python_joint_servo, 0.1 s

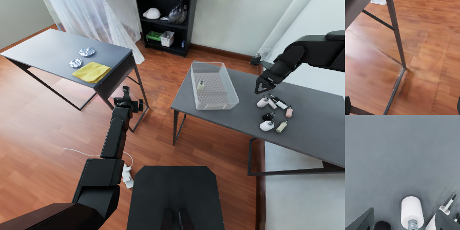R joints -89 58 109 -85 -88 10 71, 560 -366 81, -1 0 -100, 61 -80 -1, 55. L joints 6 -8 -1 86 1 1 -34, 610 259 -72, 85 7 -52, 1 -99 -13, 99. Torso joints 120. Base. Camera 218 25 439, 50 0 -87, 0 -100 1
right.servo_j([-1.556, 1.020, 1.904, -1.491, -1.534, 0.173, 1.235])
right.gripper.move(0.055)
left.servo_j([0.101, -0.136, -0.018, 1.507, 0.010, 0.012, -0.586])
left.gripper.move(0.099)
torso.move(0.120)
base.move(0.000, 0.000, 0.000)

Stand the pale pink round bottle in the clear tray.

right.servo_j([-1.556, 1.043, 1.906, -1.492, -1.534, 0.163, 1.232])
right.gripper.move(0.056)
